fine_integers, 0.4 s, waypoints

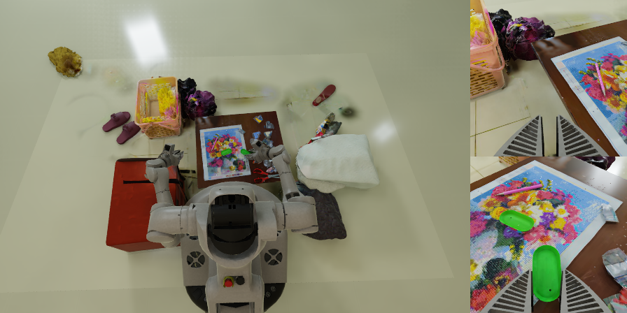R 573 -109 48, 42 48 -77, 76 -66 0, 36. L 553 312 133, 66 -22 -72, -32 -95 1, 17. Camera -189 -2 1484, 46 -1 -89, -4 -100 0
57264,-10930,4827,-24698,-11286,-8999,3612,55328,31171,13281,27652,-4486,11164,1699

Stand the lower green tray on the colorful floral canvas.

64851,-6428,5262,-26194,-7740,-10229,2610,55317,31155,13273,27650,-4501,11175,1814
